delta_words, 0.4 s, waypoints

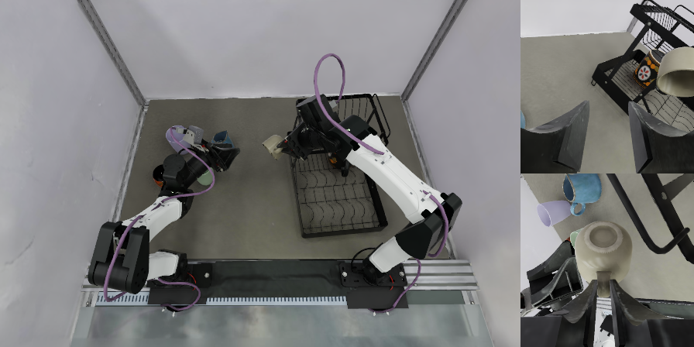R 44 683 460, -39 76 52, 61 64 -47, 12. L -114 741 499, 67 -6 74, 66 -40 -64, 40. Camera 962, -3 88 48, 100 3 0

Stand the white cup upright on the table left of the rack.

R left 25 up 22 away 18 tipnear 6 cw 1 tipleft 8 close 12 L right 13 up 36 near 4 tipaway 10 cw 2 tipright 4 open 1
